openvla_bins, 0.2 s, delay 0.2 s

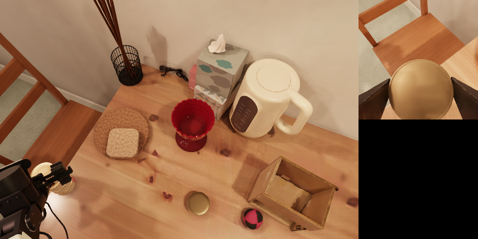R -366 149 651, -33 -21 92, 87 -44 21, 68. Camera 784, -1 -45 -89

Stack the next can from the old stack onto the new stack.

128 128 128 128 128 128 157
